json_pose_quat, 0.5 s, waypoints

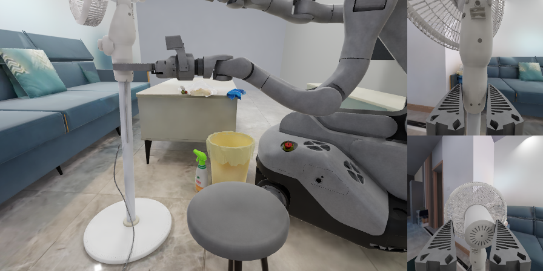R 539 553 939, 32 95 6, 95 -32 0, 119. L 596 650 661, 72 70 0, 70 -72 0, 73. Camera -66 1034 687, 59 -73 -35, -77 -64 0
{"right": {"position": [0.539, 0.553, 0.939], "rotation": [0.423, -0.556, -0.403, -0.591], "gripper": 0.119}, "left": {"position": [0.596, 0.650, 0.661], "rotation": [0.266, -0.655, -0.265, -0.656], "gripper": 0.073}}

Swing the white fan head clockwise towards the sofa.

{"right": {"position": [0.511, 0.555, 0.934], "rotation": [0.424, -0.561, -0.401, -0.588]}, "left": {"position": [0.596, 0.646, 0.661], "rotation": [0.263, -0.656, -0.261, -0.657], "gripper": 0.057}}
